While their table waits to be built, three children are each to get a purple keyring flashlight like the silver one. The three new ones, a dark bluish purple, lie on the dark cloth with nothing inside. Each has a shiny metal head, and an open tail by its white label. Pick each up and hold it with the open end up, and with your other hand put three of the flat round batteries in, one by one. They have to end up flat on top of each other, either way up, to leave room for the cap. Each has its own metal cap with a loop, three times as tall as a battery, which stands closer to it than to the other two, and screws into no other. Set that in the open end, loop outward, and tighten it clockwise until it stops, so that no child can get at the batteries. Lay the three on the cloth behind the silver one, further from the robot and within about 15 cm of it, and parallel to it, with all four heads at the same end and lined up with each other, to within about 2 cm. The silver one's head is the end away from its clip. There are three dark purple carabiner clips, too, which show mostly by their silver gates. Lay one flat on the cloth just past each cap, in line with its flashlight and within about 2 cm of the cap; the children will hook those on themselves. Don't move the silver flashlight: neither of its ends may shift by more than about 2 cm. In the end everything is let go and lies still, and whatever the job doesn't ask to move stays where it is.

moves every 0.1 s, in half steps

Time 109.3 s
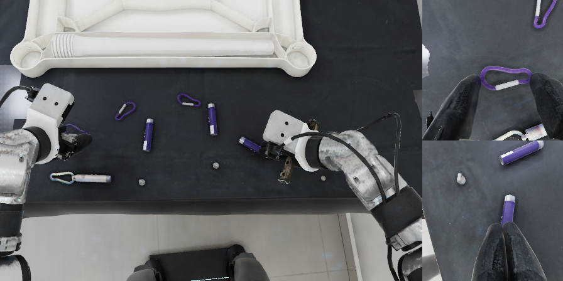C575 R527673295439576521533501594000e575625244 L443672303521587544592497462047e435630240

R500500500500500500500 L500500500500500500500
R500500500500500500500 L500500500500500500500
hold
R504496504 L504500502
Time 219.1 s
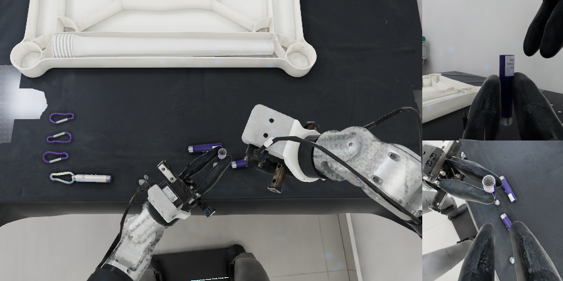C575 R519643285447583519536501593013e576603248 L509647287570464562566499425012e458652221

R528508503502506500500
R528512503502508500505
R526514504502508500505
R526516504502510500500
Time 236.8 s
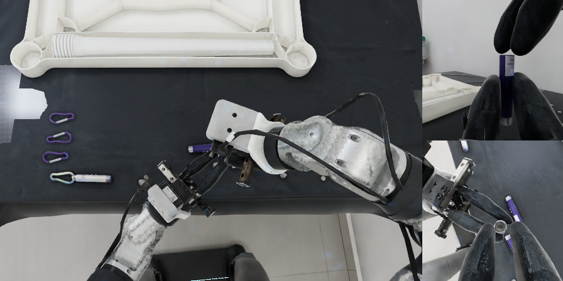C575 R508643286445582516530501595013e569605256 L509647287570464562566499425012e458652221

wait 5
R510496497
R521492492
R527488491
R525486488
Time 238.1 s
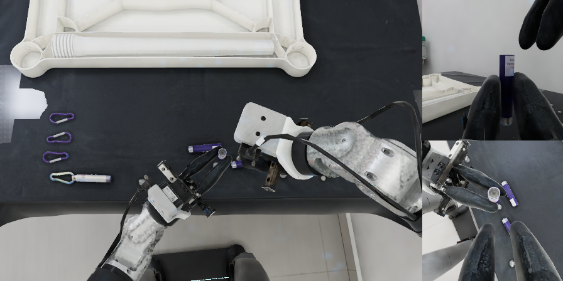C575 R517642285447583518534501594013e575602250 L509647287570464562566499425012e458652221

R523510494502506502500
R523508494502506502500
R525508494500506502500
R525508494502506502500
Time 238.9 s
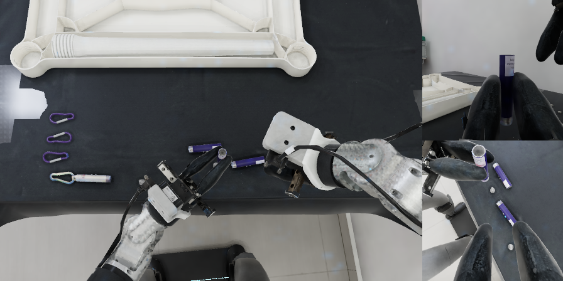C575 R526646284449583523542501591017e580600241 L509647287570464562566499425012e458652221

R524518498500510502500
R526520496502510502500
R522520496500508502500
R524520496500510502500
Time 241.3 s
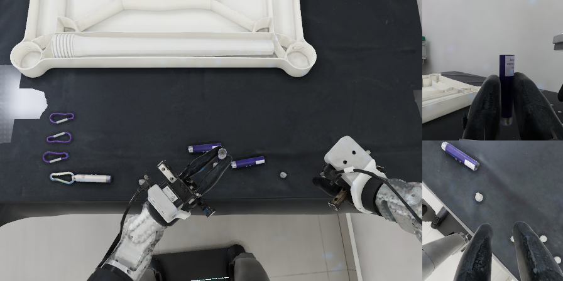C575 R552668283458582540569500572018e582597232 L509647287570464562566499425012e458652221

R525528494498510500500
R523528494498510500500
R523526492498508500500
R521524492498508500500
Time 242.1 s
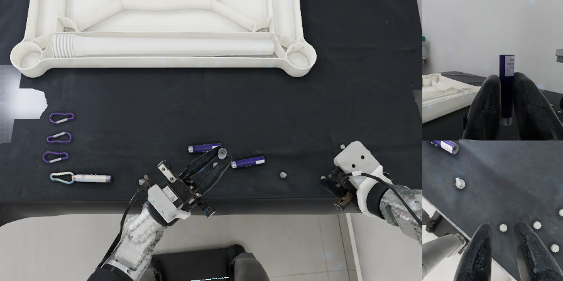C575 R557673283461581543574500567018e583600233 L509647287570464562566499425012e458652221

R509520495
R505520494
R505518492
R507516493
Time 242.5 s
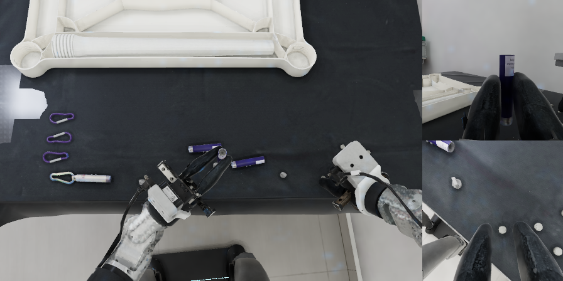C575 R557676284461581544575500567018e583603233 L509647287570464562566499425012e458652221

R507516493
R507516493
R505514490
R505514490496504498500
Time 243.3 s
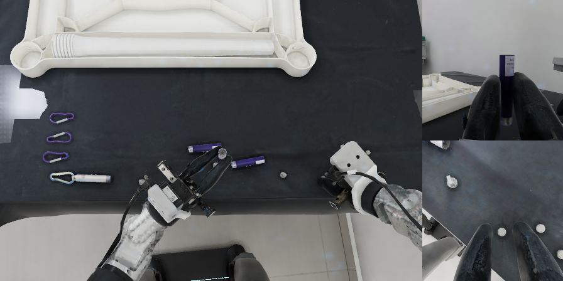C575 R557678284462581544575500566018e583605234 L509647287570464562566499425012e458652221

R507514491
R505514490
R505514490
R505512490
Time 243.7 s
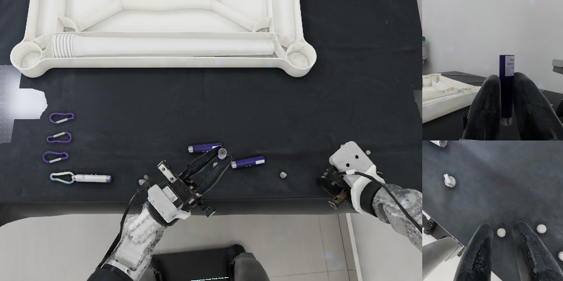C575 R557679284462581544575500566018e583606234 L509647287570464562566499425012e458652221

R505512492
R505512490
R505510490
R507508491
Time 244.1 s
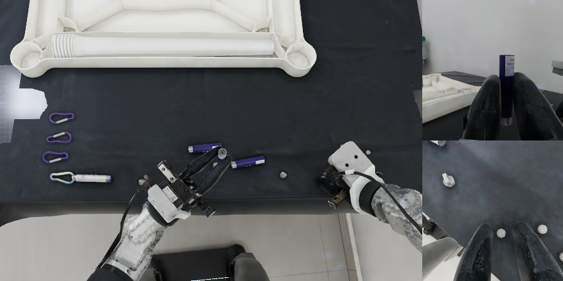C575 R557680285462581544575500566018e583606234 L509647287570464562566499425012e458652221

R507508491
R505508490
R503506492
R503504494
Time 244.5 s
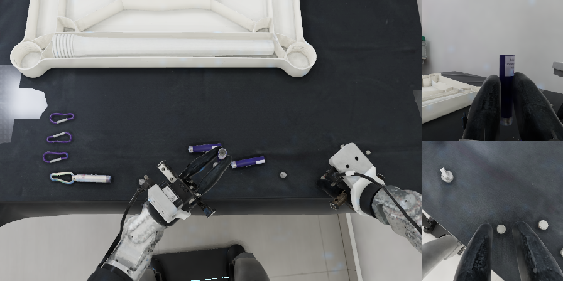C575 R558680284463582543576500565018e583606234 L509647287570464562566499425012e458652221

hold
hold
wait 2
R500504500
R502508500
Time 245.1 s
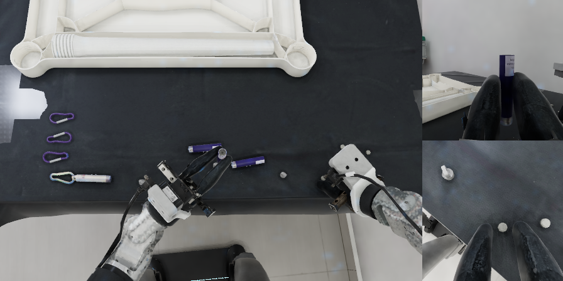C575 R558681283462582543576501565018e583606234 L509647287570464562566499425012e458652221

R502510500
R504510500
R502508500
R502504500
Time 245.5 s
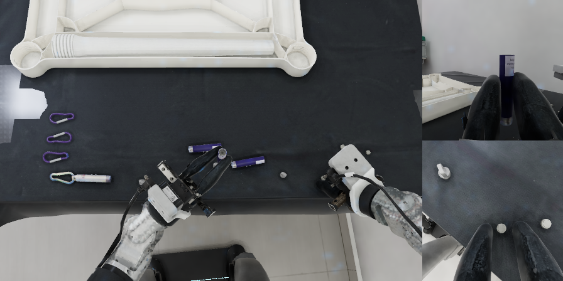C575 R558682284462582544576500565018e583607235 L509647287570464562566499425012e458652221

R502504498
R502504498
R500504498498500500489
R502504498498500500489
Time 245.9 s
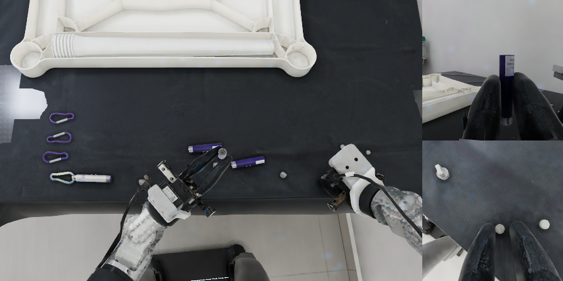C575 R558682284462581544576500565010e583608235 L509647287570464562566499425012e458652221

R500504496498500500494
R500504496
R500504496
R500502496
R500502496
hold
R500496498
R500490498
R502478500
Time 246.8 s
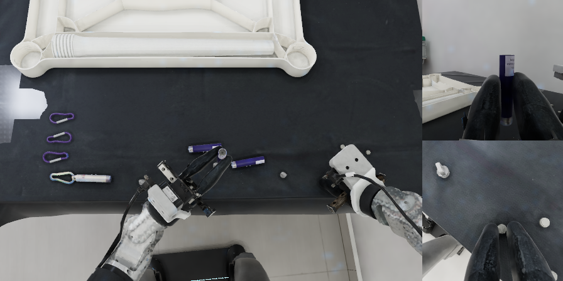C575 R559682283463583543576500565007e583607234 L509647287570464562566499425012e458652221

R502468502
R497458508
R493462513506500503500
R493472515508500503500
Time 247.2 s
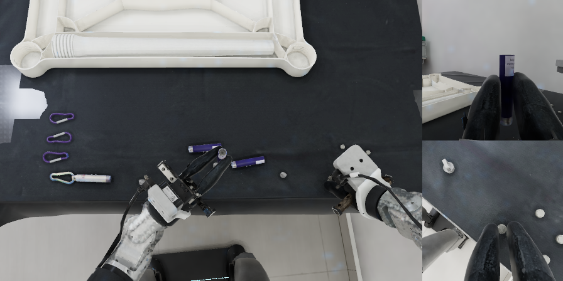C575 R559679282464584541576500565007e583603234 L509647287570464562566499425012e458652221

R493480515508500503500
R496482516508502503500
R496484516508502503500
R498484518508500503500
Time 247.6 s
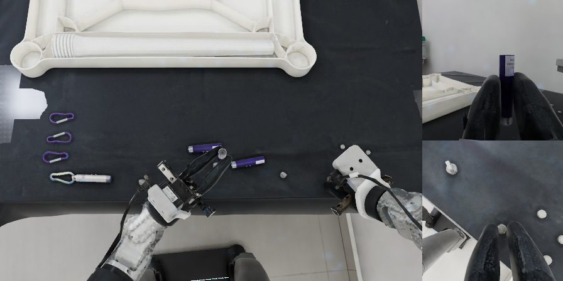C575 R559678282464584541576500565007e583603233 L509647287570464562566499425012e458652221

R496484516508500503500
R497488514
R497492510
R499494506
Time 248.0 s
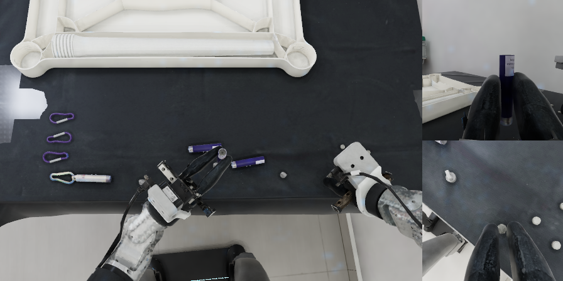C575 R559677283463582543576499565007e583603233 L509647287570464562566499425012e458652221

hold
hold
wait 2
R492492499500496500500
R482484500500494500500
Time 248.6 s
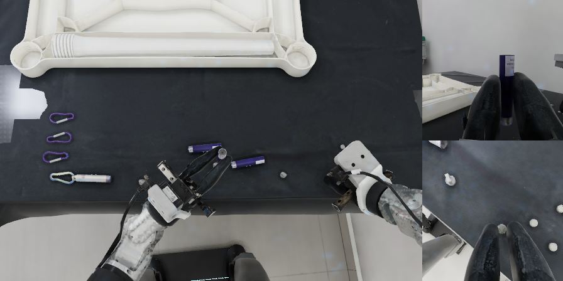C575 R558675284463582544575499566007e583602233 L509647287570464562566499425012e458652221

R474480500498490500500
R472482495496490500500
R474482496498490500500
R474482496498490500500
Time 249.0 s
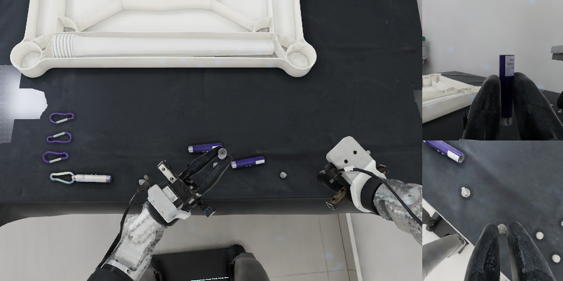C575 R554672284461582542572499569007e583600233 L509647287570464562566499425012e458652221

R472480497498488500500
R478484496498490500500
R480486496498492498500
R476484496498492498500
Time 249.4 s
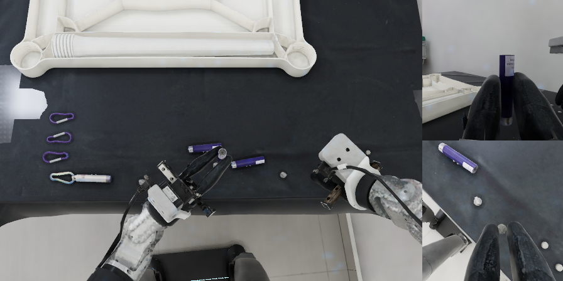C575 R549668284458582539568500573007e583599233 L509647287570464562566499425012e458652221

R472480497500490498500
R474480498500490500500
R474480498498490500500
R474480500498490500500
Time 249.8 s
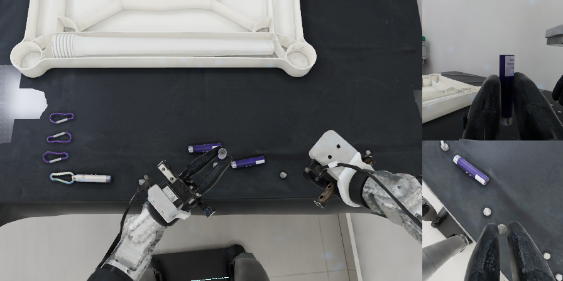C575 R545665285457582537564499577007e582598234 L509647287570464562566499425012e458652221

R472480497498490500500
R476486496498492500500
R474484496498490500500
R472482497498490500500
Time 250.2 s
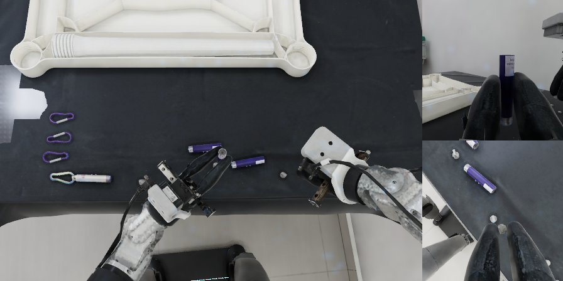C575 R542661285455582535560498580007e582598234 L509647287570464562566499425012e458652221

R470480497498488502500
R470480497498490502500
R470480497498490500500
R468480497498488500500
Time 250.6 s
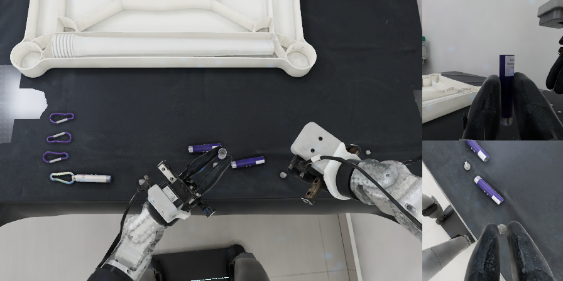C575 R537657285453582532556499583007e582598236 L509647287570464562566499425012e458652221

R470480497498488500500
R478486498498492500500
R478484498500492500500
R474482498500490500500
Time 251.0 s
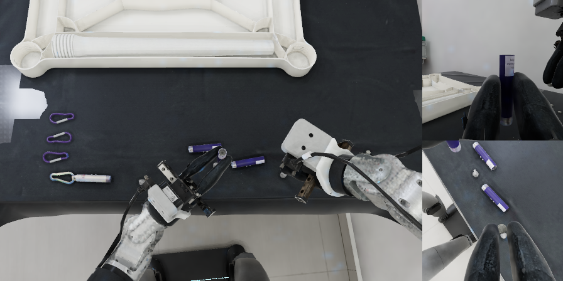C575 R534655285452583530552499585007e581599237 L509647287570464562566499425012e458652221

R470478497500488502500
R470478497498488502500
R472480499498490500500
R470480499498490500500
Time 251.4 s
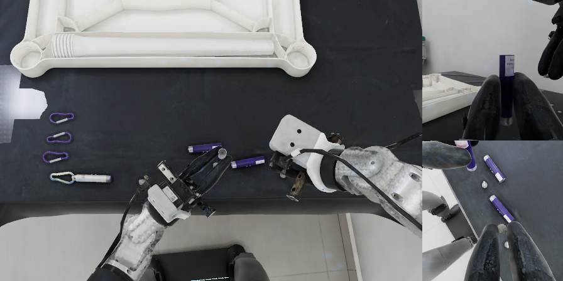C575 R528650285449582527546499589007e580600240 L509647287570464562566499425012e458652221

R472480499500490500500
R478484498500492500500
R478482498500492500500
R476480500498490500500
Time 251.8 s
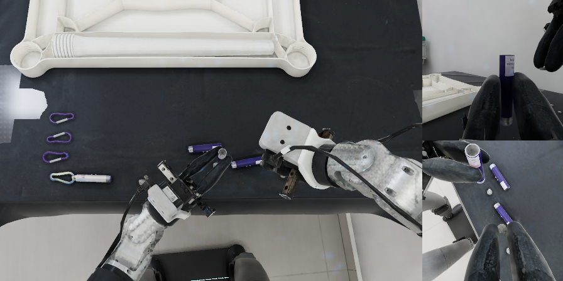C575 R524647285448582524542499591007e579601243 L509647287570464562566499425012e458652221

R470478499500490500500
R472480499500490500500
R474480502500492500500
R474478504500490500500
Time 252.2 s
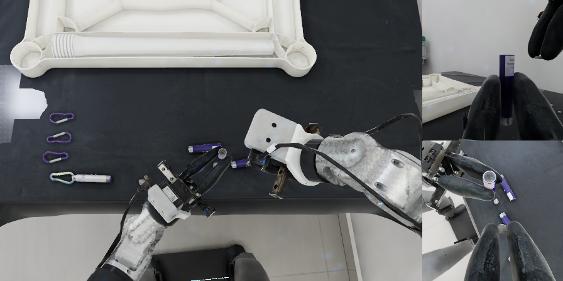C575 R519644284447582521536499593007e577601247 L509647287570464562566499425012e458652221

R472478501498490500500
R482484502500494500500
R484492504
R483496506
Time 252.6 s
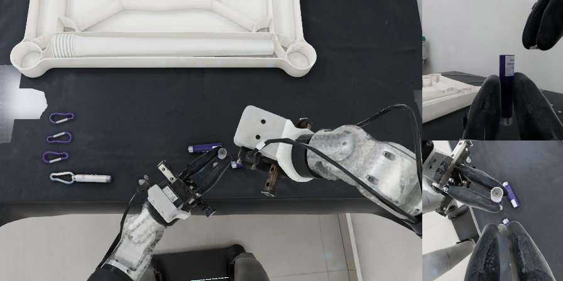C575 R516642284446582518532500595007e575601250 L509647287570464562566499425012e458652221

R479494506500498500500
R481494506
R481496506
R484498504500498500500
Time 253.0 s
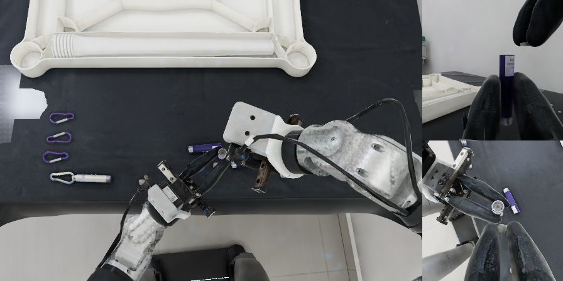C575 R513641285446582518531500595007e573602253 L509647287570464562566499425012e458652221

R485498505
R487498505
R487500505
R488498503
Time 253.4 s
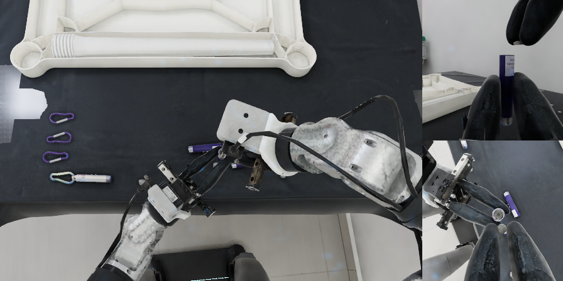C575 R511641286446582517531500595007e571603254 L509647287570464562566499425012e458652221

R488498503
R492498503500498498500
R494500503
R494504503
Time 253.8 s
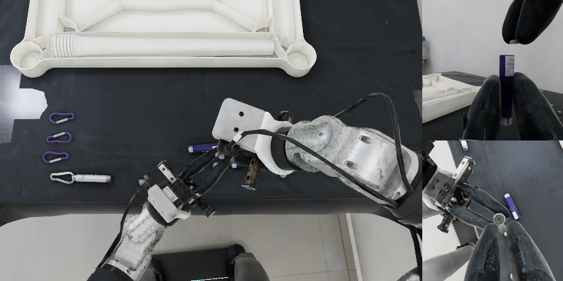C575 R510640286446582517531501595007e570603255 L509647287570464562566499425012e458652221

R492504501
R492504501
R494504501
R494506501
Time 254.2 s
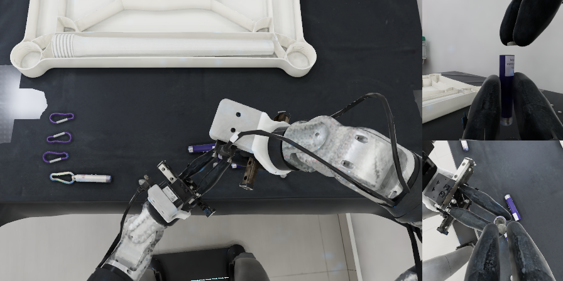C575 R509641286446582517530500595007e570603256 L509647287570464562566499425012e458652221

R494506503
R494506503
R494506503
R494506501
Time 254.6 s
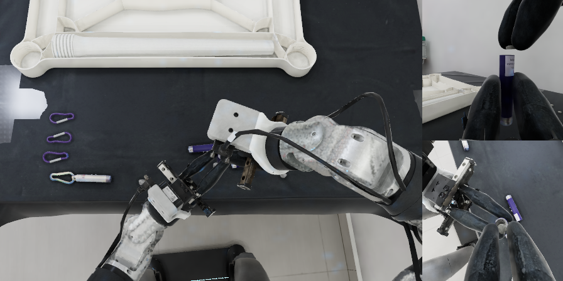C575 R509642286446582516530501595007e569604256 L509647287570464562566499425012e458652221

R492506503
R492506503
R494504501
R496502502
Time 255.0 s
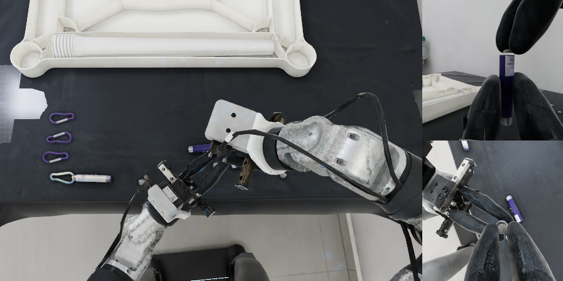C575 R508643286446582516530501595007e569604257 L509647287570464562566499425012e458652221

R496500502
hold
hold
hold
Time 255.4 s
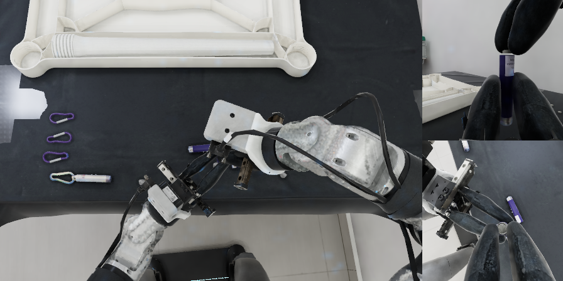C575 R508643286446582516530501595007e569604257 L509647287570464562566499425012e458652221

hold
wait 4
R500500500500500500506
R500500500500500500506
R500500500500500500505
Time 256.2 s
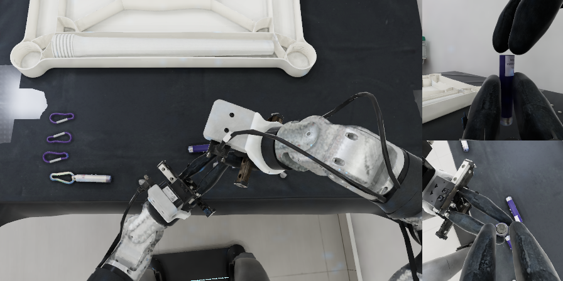C575 R507643286446582516530501595012e569604257 L509647287570464562566499425012e458652221

hold
hold
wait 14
R510496497
R521492494
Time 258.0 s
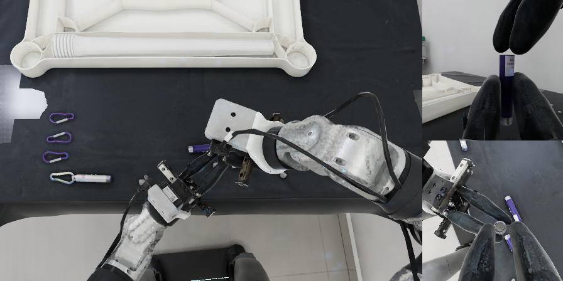C575 R509642287446583517531501595013e569604256 L509647287570464562566499425012e457652221

R529488491
R527486489
R513494489 L488500501498500502490
R499502490 L476500500496500504490
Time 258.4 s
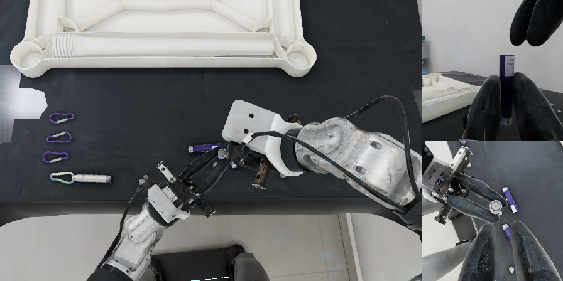C575 R513641285447583517532500595013e572602253 L509648287570465562566499425012e457652220

R489508489500500502500 L468498499495500506490
R489508491 L466498501494498503490
R489508489 L466496503496500504490
R491508489500502502500 L466496503496500504490
